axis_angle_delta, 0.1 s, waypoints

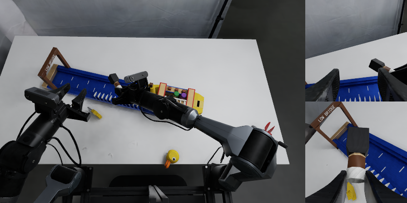R 304 107 220, 50 72 -49, 52 -70 -49, 21. L 237 220 349, 90 -29 -33, -33 -94 -8, 46. Camera -6 2 851, 38 -2 -92, -1 -100 2

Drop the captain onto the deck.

right position: 1.5 -1.7 3.5; rotation: 0.57 0.65 -0.49 13.2; gripper: 0.0
left position: -0.1 0.0 -0.1; rotation: -0.04 1.00 -0.09 0.3; gripper: 4.6
